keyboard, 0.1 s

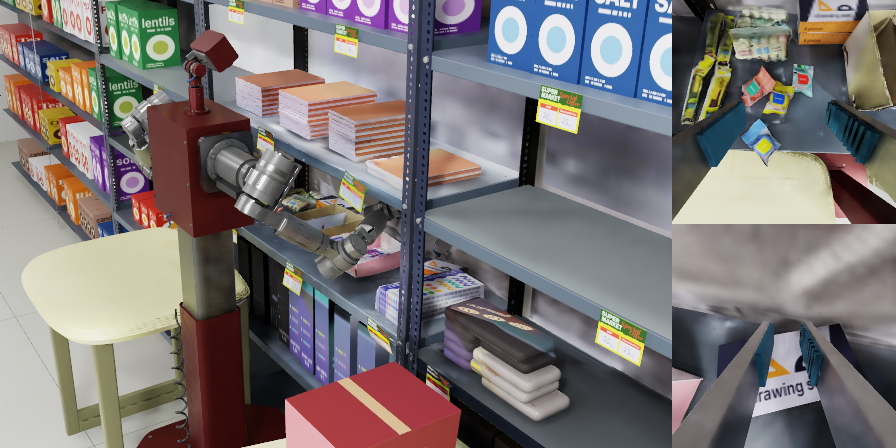R 318 1027 2264, 51 69 51, 70 0 -71, 24. L -268 949 2647, 46 83 32, 58 -2 -81, 74. Camera 1091, 0 38 92, 100 0 0

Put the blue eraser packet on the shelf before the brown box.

R> x1 L> a3 f8 w2 q3
